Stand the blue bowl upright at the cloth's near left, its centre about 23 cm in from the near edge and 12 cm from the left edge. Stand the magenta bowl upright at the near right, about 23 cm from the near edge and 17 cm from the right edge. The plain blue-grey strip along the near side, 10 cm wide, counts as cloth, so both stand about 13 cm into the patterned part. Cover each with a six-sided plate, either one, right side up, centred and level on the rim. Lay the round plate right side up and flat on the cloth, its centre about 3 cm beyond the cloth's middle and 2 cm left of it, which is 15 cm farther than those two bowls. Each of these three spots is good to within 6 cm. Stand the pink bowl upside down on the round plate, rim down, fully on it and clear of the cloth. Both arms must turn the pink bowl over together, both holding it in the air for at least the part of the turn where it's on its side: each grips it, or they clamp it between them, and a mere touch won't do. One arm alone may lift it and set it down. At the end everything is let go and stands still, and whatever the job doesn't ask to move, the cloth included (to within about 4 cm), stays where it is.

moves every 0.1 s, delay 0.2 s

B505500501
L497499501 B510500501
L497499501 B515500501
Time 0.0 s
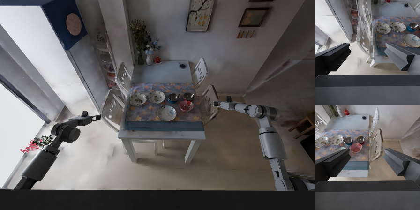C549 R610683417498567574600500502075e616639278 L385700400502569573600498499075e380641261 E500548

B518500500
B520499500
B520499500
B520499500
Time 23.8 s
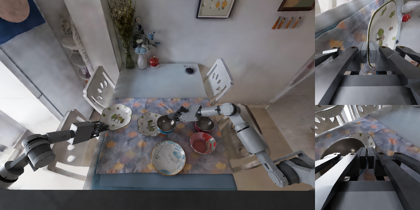C550 R510680376432565535553509584004e607638280 L417673358543572554544431557004e339623249 E500548

R439500477500502500497 L459496539500532500496e460431571
R464499487 L467488535501521498496e484462548
R465499487500502500497 L470485537501523496496e504483548
R449500482500503500497 L479491528499519498496
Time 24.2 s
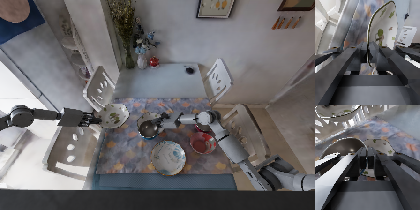C550 R487680367433564537555509583004e590638275 L404674369561573532565432533004e317600276 E500548

R438499476500502500497e465492496 L489492519499513498496
R437500477500503501497e467490501 L496496509500507499496
R438501478501502500497 L500498503
R441508479501502500497
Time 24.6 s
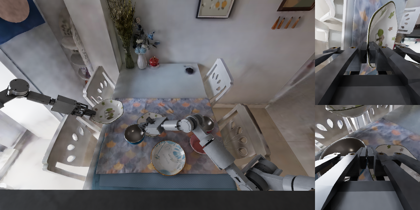C550 R464679359435564541560509580004e576634272 L397671377567572517569431519004e319597289 E500548

R444515479500502500497
R458519483500502500497e483488520
R471520490
R486515497
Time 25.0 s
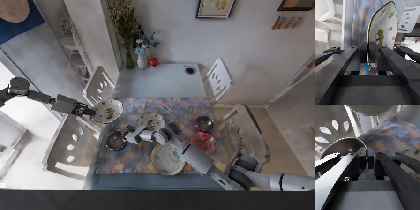C550 R441686349437565543563510577004e563629273 L397671377567572517569430519004e320597290 E500548

R495507500
R498503499e502499508
Re503500507
hold
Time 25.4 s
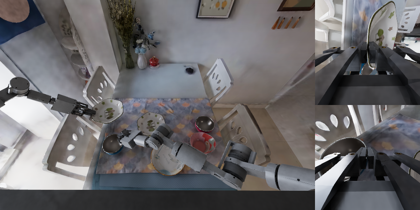C550 R438691349437565544563508577004e561627279 L397671377567572517569430519004e320597290 E500548

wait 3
R501502500
R501504500499500501497
R501509499
R502512499498500501497
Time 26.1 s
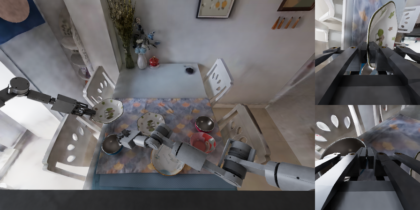C550 R438691349437564543563510577004e562627280 L397671377567572517569430519004e320597290 E500548

R502511499e506500512
R501510499499500501497e507500513
R501506501
R501502500
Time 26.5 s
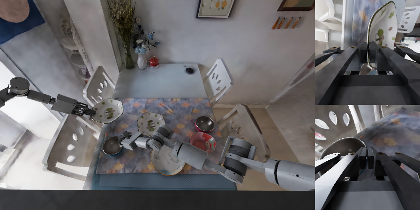C550 R438696349436564542563512577004e564627282 L397671377567572517569430519004e320597290 E500548

R500501500500500500533
R500501500500500500533
R500500500500500500527
R500500500500500500508
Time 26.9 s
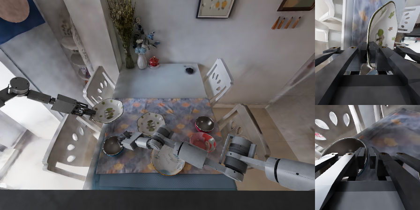C550 R438696349436564542562512577028e564627283 L397671377567572517569430519004e320597290 E500548

hold
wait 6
R503497498
R507494496
R513489492
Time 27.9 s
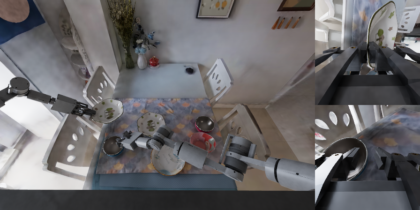C550 R439696348436564542562512577036e566628283 L397671377567572517569430519004e320597290 E500548

R518484489
R516485490499501500500e521509501 L503500494
R513489492499502501500e517506505 L507500488
R518491489497506503500 L514501473
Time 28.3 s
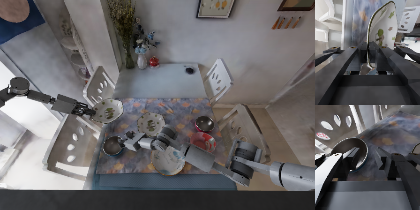C550 R445690344436564542563513576036e572632279 L399671376568571517569430518004e319597288 E500548

R526493485493511505500 L520501461
R539497476490517508500 L524503450501500501496
R549499469487522511500 L528503444
R554503466485524511486e531513433 L528503443
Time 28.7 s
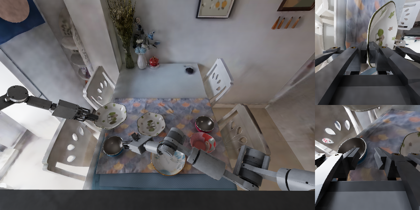C550 R456685338438563547573526563036e581637269 L407670362568571518569430518004e315596280 E500548

R556505464485525512486e530506432 L527503445500500502496e495505468
R556506465486524512491 L522502456e500509473
R556508464485524512500 L517502467
R556508464484525512500 L509501481
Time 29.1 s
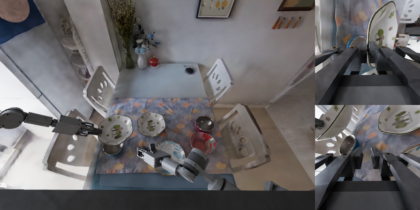C550 R479686323445563555582552524020e592639239 L419671339566573518570431519004e311595268 E500548

R557508464484525511500 L503501492
R557507463485525511500e522474440 L501501498
R556508463485525512500e523471446
R555507465486524511500
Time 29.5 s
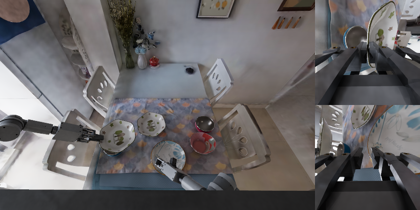C550 R503688309455567559571567477020e600629208 L421671334566573518571432518004e311597264 E500548

R554507465485524511500
R543507470488519509500e515470465
R533506477491514507500e514478477
R520504487495507504500
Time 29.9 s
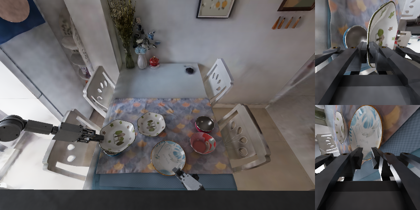C550 R525690295464572559545569443020e607617189 L421671334566573518571432518004e312597264 E500548

R508503494497503502500
R503502498 Le502504496
R501501500 Le502504496
hold
